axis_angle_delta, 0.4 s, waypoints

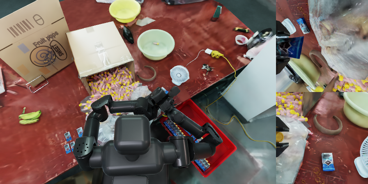R 437 -177 178, 66 17 -74, -53 -60 -60, 19. L 422 -147 162, 82 -18 -55, 53 60 60, 41. Camera -114 -24 1282, 47 -1 -88, -4 -100 -1

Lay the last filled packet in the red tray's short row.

right position: -0.7 -4.0 2.2; rotation: 0.37 0.41 0.83 1.8; gripper: 0.7
left position: -3.3 4.4 0.2; rotation: 0.05 -0.41 -0.91 0.3; gripper: 6.0
